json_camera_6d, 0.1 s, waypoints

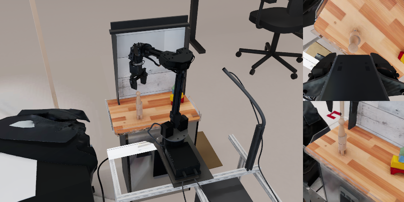R -54 -72 1217, 0 83 55, 58 -45 68, 55. Camera 839, 0 -81 -59
{"arm": {"position": [-0.054, -0.072, 1.217], "rotation": [-0.814, -0.319, 0.485, 0.580, -0.451, 0.678], "gripper": 0.055}}

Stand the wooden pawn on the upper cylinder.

{"arm": {"position": [-0.051, -0.091, 1.194], "rotation": [-0.810, -0.327, 0.486, 0.586, -0.455, 0.671], "gripper": 0.056}}
